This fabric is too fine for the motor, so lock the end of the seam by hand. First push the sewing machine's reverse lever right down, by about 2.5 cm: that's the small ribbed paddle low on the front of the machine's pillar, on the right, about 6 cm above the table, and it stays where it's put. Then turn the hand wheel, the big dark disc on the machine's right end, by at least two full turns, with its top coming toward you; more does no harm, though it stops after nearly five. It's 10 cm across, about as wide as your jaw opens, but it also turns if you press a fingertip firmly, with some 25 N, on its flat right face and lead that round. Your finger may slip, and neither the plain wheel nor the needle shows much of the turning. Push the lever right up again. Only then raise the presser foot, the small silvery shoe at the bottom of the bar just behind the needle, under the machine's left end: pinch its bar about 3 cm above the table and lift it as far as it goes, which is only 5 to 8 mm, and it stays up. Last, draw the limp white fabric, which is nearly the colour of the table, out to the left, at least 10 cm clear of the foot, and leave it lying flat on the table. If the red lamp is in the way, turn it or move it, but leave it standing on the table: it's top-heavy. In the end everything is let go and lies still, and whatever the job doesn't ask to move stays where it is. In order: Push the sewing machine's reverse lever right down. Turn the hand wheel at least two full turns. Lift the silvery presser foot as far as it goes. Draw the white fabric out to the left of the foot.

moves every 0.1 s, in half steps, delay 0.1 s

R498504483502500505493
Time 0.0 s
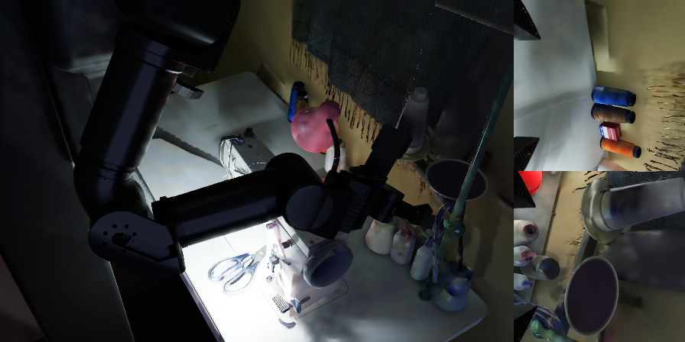C544 R570690430558558558571500429103e451641374 L462718561579558521526499403103e369634489

R493508465501498512493
R489518422501498523475e528474438
R485522395503498533478e539464421
R479532376500496538464
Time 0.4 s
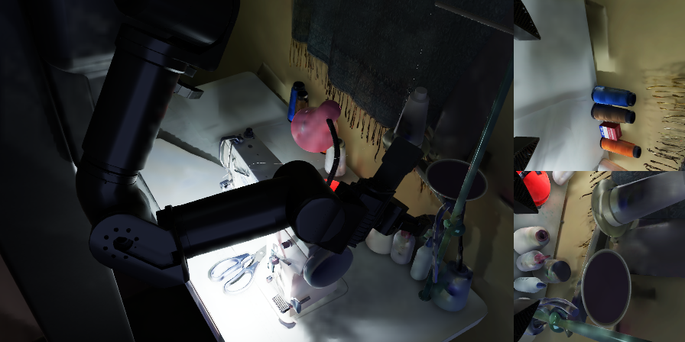C544 R567692418546564561571514431083e455638366 L462718561579558521526499403103e369634489

R473534387502496539474
R466540397503498542467
R458544408504498545478
R448550421503496547470
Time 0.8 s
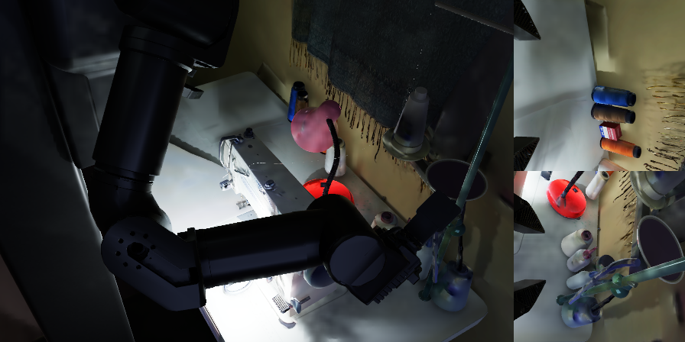C544 R559700398522572566566539435046e465631355 L462718561579558521526499403103e369634489

R442554429503496547479
R433558443505494547471
R430562448506494548480
R427564458506496550478
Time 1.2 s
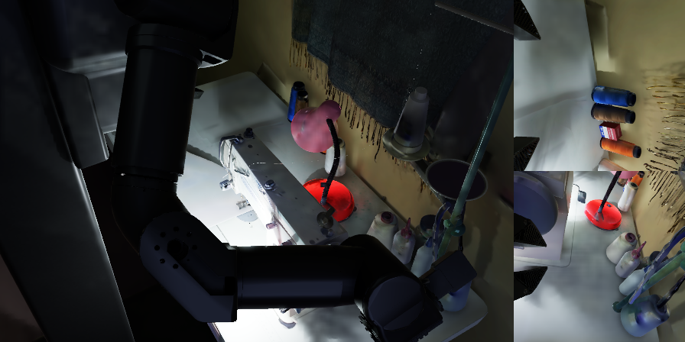C544 R546711386494572569551562440014e477626350 L462718561579558521526499403103e369634489

R428566465504496549486
R436558476505494543494
R446552483504496536500
R466536491501498523500
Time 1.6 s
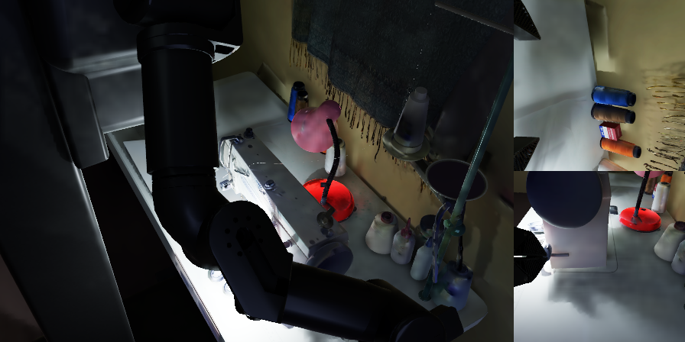C544 R532722380470564571531577444000e490626352 L462718561579558521526499403103e369634489

R479522496502498514500
R494508499502498505500
hold
hold
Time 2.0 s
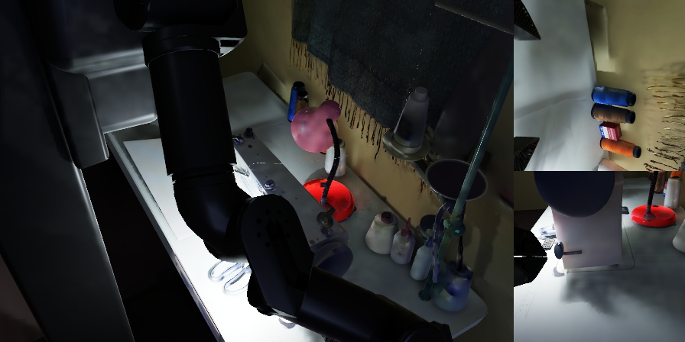C544 R529725380466561571527579445000e494628355 L462718561579558521526499403103e369634489

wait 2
R477508515
R456514529
R430520547501502503500
R423524557499504502500
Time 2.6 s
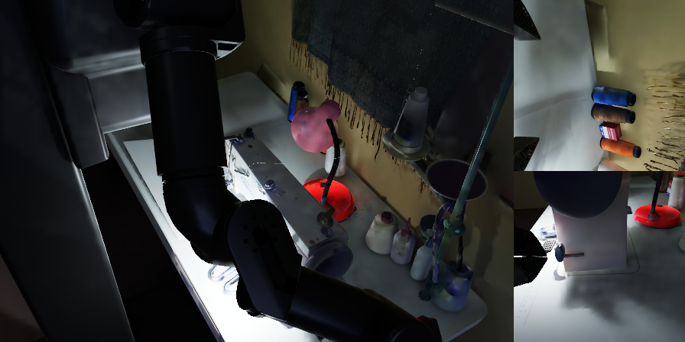C544 R522728385466562571527579444000e488629355 L462718561579558521526499403103e369634489

R433526560
R449528559
R474530541
R486532522
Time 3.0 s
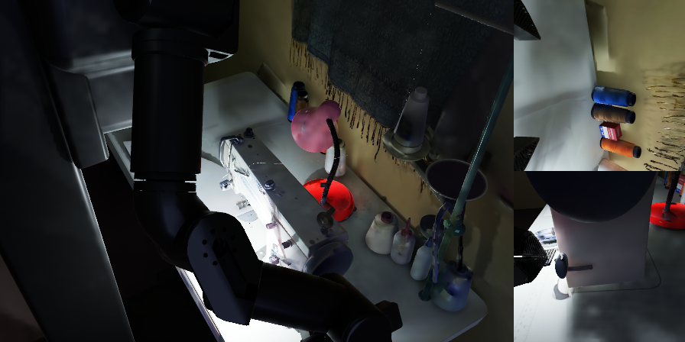C544 R512734396467562571526579444000e479633356 L462718561579558521526499403103e369634489

R498534508
R500534504
R501526503
R500518504
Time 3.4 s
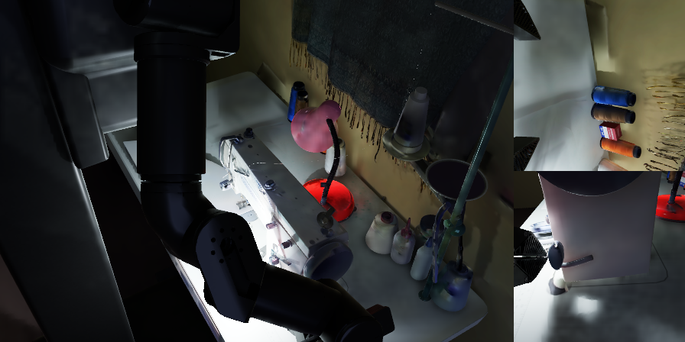C544 R511740397467562571526579444000e481635359 L462718561579558521526499403103e369634489

R509492487
R519468472
R540452449
R551444441
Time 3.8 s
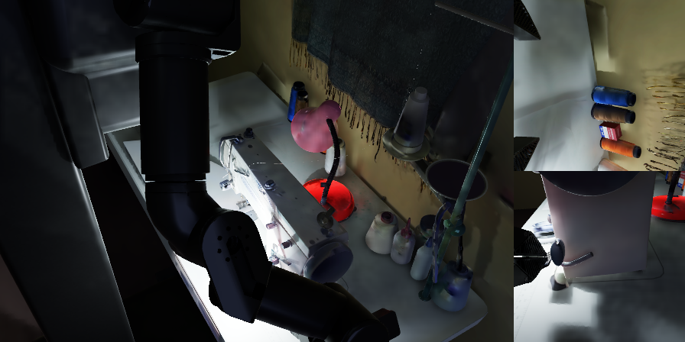C544 R515736392466561572526579445000e484633358 L462718561579558521526499403103e369634489

R561436453503506499500
R564432472506510501500
R560428502509512505500
R560424524512516504500
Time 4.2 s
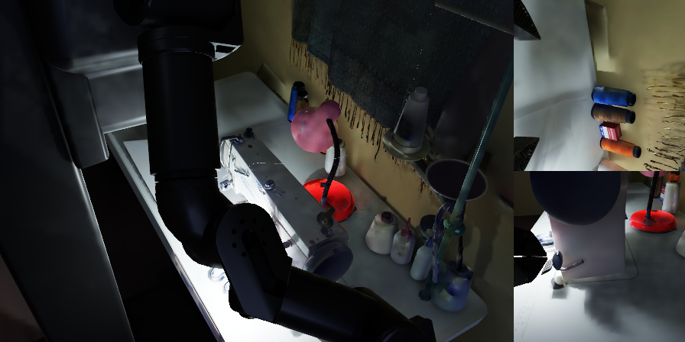C544 R527722386470558576520582446000e488628354 L462718561579558521526499403103e369634489

R543438534511512501500
R523456530506508501500
R502474526
R490486524e485494490
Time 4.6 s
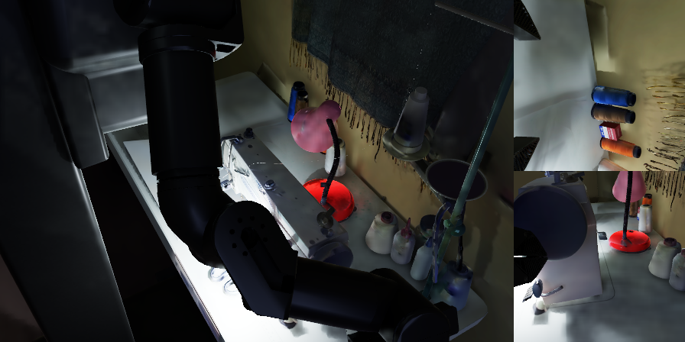C544 R533712392474553581517585449000e489626352 L462718561579558521526499403103e369634489

R487494516e488494492
R490496506
R495496506
R495496506
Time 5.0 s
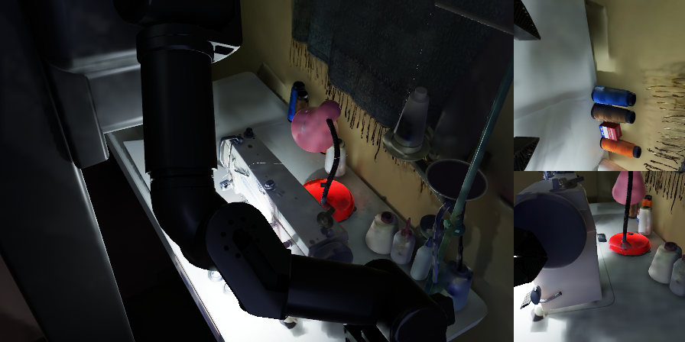C544 R532712394474554580517584449000e487626351 L462718561579558521526499403103e369634489

R495496506
R496498507
R496498507
R496498507
R496498507
R496498507
R496498507
R496498507
R496498507
R496498507
R496498507
R495502518
R496508529
